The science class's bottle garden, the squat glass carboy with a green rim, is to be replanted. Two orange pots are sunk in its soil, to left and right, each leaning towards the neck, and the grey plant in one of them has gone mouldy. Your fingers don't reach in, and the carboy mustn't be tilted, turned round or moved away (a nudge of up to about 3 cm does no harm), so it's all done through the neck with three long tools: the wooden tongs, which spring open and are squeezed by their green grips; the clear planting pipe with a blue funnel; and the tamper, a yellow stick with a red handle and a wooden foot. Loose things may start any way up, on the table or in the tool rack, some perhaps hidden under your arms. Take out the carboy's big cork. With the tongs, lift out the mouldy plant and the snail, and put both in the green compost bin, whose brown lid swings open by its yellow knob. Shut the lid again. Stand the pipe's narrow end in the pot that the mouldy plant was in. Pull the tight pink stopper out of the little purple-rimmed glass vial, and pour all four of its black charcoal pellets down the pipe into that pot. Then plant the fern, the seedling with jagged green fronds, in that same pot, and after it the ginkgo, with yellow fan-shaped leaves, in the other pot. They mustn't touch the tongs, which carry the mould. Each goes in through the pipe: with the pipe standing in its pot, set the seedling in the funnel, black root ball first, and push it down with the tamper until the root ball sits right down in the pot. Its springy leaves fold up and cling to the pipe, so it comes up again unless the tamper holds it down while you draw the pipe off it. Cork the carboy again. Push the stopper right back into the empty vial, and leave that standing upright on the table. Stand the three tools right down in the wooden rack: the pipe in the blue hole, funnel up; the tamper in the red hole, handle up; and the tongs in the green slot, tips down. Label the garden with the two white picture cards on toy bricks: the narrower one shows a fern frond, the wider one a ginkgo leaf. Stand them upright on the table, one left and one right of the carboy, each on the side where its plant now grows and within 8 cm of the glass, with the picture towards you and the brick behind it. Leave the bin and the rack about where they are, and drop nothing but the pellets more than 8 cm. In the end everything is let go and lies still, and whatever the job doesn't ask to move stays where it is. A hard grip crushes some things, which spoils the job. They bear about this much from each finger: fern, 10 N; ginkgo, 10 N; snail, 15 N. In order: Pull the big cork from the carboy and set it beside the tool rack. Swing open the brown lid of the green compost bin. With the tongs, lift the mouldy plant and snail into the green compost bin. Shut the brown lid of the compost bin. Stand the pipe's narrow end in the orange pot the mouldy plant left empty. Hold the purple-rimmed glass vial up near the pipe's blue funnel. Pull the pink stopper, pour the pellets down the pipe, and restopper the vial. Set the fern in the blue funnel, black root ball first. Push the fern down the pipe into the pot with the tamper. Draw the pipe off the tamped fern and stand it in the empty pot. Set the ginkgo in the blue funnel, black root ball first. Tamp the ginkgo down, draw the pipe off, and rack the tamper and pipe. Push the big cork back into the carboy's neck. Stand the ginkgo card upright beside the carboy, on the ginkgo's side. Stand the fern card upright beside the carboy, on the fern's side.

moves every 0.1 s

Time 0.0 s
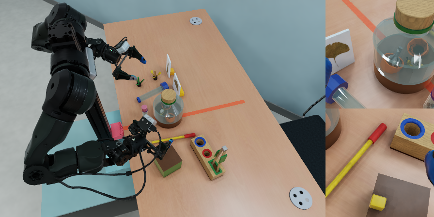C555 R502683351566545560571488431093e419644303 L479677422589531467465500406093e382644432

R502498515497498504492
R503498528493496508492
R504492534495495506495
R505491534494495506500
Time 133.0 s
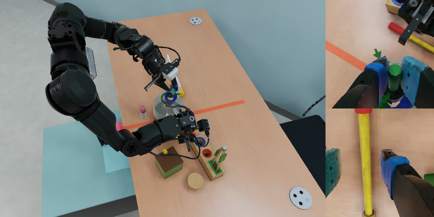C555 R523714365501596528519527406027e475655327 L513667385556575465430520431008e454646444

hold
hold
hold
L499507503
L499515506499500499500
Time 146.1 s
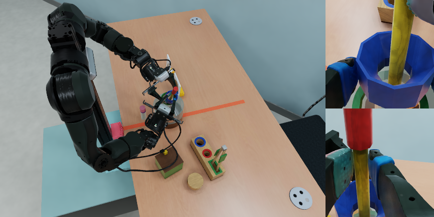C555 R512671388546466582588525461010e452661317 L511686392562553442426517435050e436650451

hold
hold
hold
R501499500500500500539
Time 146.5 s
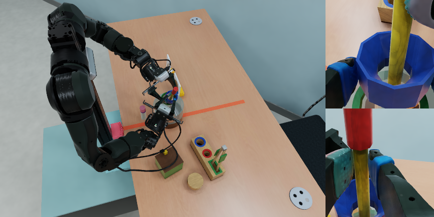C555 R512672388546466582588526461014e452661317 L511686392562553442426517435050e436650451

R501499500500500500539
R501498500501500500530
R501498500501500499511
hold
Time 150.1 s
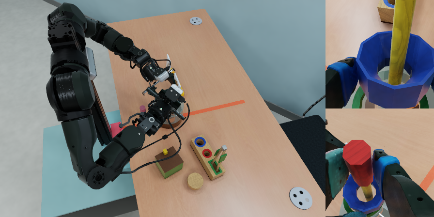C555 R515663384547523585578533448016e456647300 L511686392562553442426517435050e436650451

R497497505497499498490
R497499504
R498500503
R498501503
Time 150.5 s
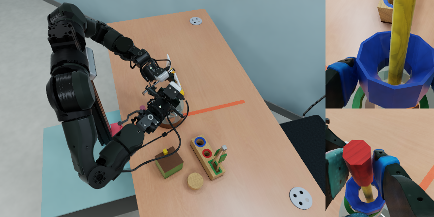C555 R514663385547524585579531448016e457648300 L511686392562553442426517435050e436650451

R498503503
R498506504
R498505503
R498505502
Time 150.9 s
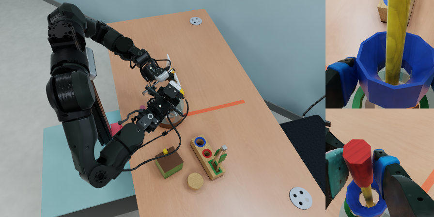C555 R514663387547522585580530448016e457649301 L511686392562553442426517435050e436650451

R498504501
R498504501
R498504501
R498504500
R498504500
R498504500
R498504500
R498503500
R498503500
R498503500
R498503500
R499503500 L501492497
R499503500 L502484494
R499503500 L503477492
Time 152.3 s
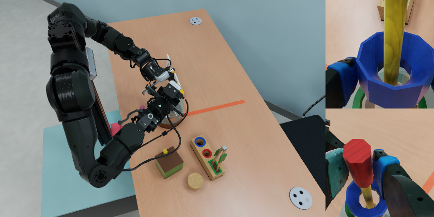C555 R514663387547522585580531448016e457649301 L511685392562555444426517436050e436650451

R499503499 L503474490
R499503499 L504473489
R499503499 L504473489
R499503499 L503481493
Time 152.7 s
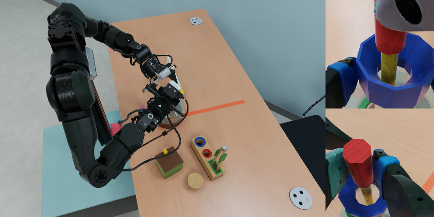C555 R514663387547522585580531448016e457649301 L512677388561555443425517436050e439650451

R499503499 L502489497
R499503499 L502495500
R499503500 L502495500
R499503500 L502495500
R499503500 L502495500
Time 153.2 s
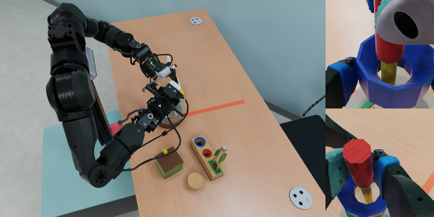C555 R514663387547522585580531448016e457649301 L512676388562554443425517436050e439649451

R499503500 L501496500
R499503500 L501497500
R499503500
R499503500
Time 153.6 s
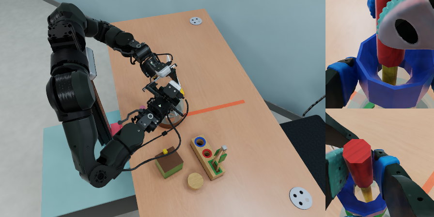C555 R514663387547522585580531448016e457648301 L512675387562553442425517436050e439649451

R499503500
R499503500
R499503500
R501489494
R502475488
R503472490
R508459491502501495490
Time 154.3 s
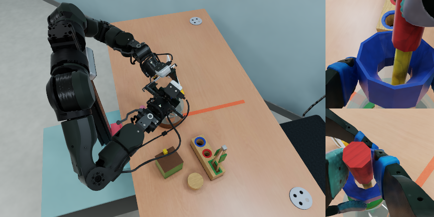C555 R513661383545530584578533447016e457644297 L512675387562553442425517436050e439649451

R509453489503501495490
R509454491504501493490
R509455492504501493490
R508451490504501494490e501492495
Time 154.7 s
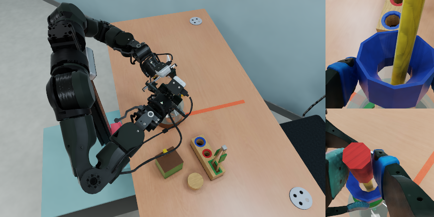C555 R515651378545531584577534446015e458639294 L512675387562553442425517436050e439649451

R509445488504500492490e501493496
R508455492504501492490
R507457491504501493490
R506451490504500494490
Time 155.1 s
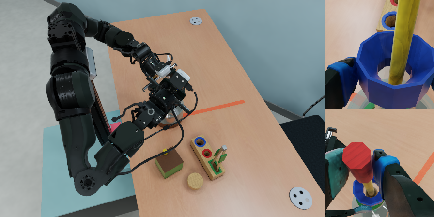C555 R516639374545531584577534446016e459637293 L512674387562553442425517436050e439649451

R508445487504501492490e508526520
R507455492505501492490
R507453493506502492490
R506449493505501494490e529518529
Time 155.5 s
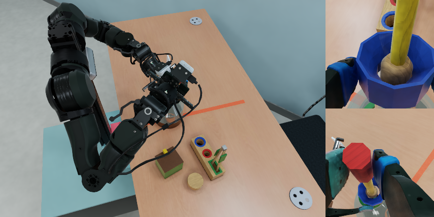C555 R517630371544532584578533447015e461644298 L512674387562553442425517436050e439649451

R506451494506502493490e527512526
R506461495506503492490
R505471495504503493490
R505477494503503493490e510503511
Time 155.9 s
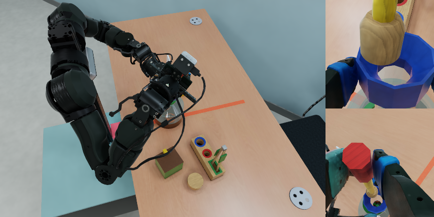C555 R518621369545530584578533447015e468647305 L512675387562553442425517436050e439649451

R504481493502504493490e508506512
R507487487502508493490
R510493479500511491490
R509503473497512491490 L499493500498500499490
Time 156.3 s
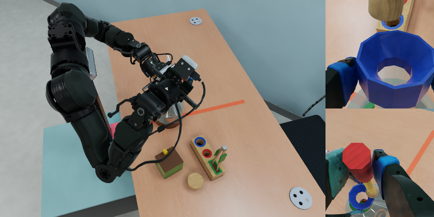C555 R520622363553532578574528438015e467649306 L512674387562553442425517436050e439649451

R507509471496513490490 L498486500496500499490
R504502480498510492490 L499487500497500498490
R495506488499504493490 L499492502497500498490
R489511489498501491490 L499495503495500498490
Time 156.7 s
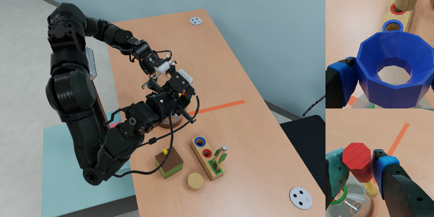C555 R520630356561535571570519431015e457653306 L512670388563549440426516435050e438649452

R488514489498501493490 L499495504495500498490
R486512494499499494490 L497499506493501499490
R483513497499496493490 L497499510490500498490
R480517498498495494490e462501503 L497501514490499498490
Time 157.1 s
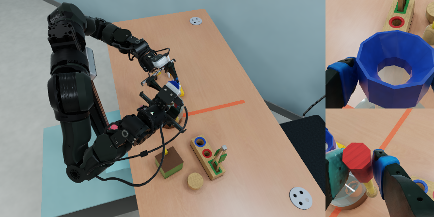C555 R513641355557538573574514434015e444657309 L511669390564539434426511434050e434648454

R487508498499498494490e473497499 L498502511493499499490
R487509499499497495490 L498501510492499498490
R484512500499495494490 L497500511489500497490
R481518499498495494490 L496502515488499498490
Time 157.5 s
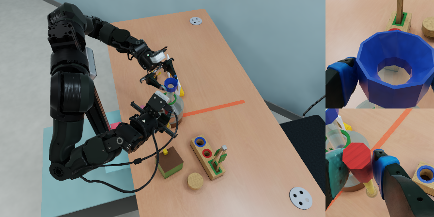C555 R505651355552541575579510440015e432656310 L510668394565527429426505433050e430647455

R488509499500497495490e477492499 L498503512492499499490
R488509499500497495490e478489496 L498502511492499499490
R484515500497495495490 L497500511490500498490
R480521501498494496490 L497501515488499498490
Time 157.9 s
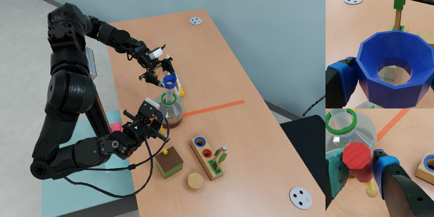C555 R499659354549542576583505444015e422650308 L509669398566516426426498433050e427647456

R485513501499494497490e488464471 L498502511492499499490
R484514502499494498490 L498502511492499499490
R485515502499494496490 L497499512489500497490
R481520502498493497490e496479488 L497501515488499497490
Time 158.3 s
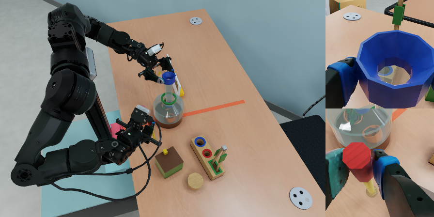C555 R491670354542547578587502452015e418639300 L508668402566503425426491434050e426648455

R488511502500495497490e501484489 L498503511492499499490
R497499503502498497490 L498503510491500499490
R505491502502499496490 L497501511487500497490
R507489502502500495490e509490489 L498504510490499498490e506499500
